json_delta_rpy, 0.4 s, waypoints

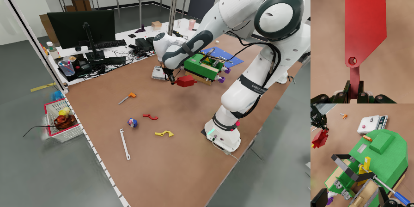R 469 -108 350, 5 76 -65, 77 -45 -46, 78. L 416 544 151, -16 -35 -92, -88 48 -3, 14. Camera -50 1170 752, 47 -48 -74, -66 -75 7

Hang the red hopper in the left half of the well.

{"right": {"position": {"x": -39.5, "y": 25.4, "z": 68.3}, "rotation": {"roll": 4.5, "pitch": 18.0, "yaw": -23.2}}, "left": {"position": {"x": 44.0, "y": -146.9, "z": 79.5}, "rotation": {"roll": -6.3, "pitch": 5.1, "yaw": 2.7}, "grip": 0.00}}
